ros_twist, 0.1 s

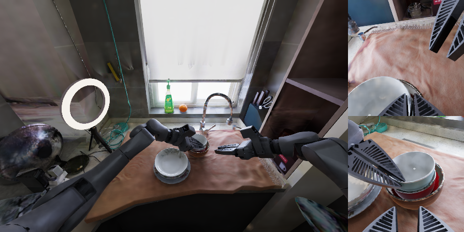R 520 -213 127, 49 63 -61, 70 -70 -16, 28. L 569 -129 103, 27 -76 -60, -96 -17 -22, 7. Base. Camera 52 25 650, 84 0 -55, 0 -100 0

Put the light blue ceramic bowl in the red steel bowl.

right_twist: {linear: {x: 0.000, y: 0.000, z: 0.000}, angular: {x: 0.00, y: 0.00, z: 0.00}}
right_gripper: {position: 0.030}
left_twist: {linear: {x: -0.009, y: -0.012, z: -0.012}, angular: {x: 0.00, y: 0.00, z: 0.00}}
left_gripper: {position: 0.020}
cmd_vel: {linear: {x: 0.000, y: 0.000}, angular: {z: 0.00}}
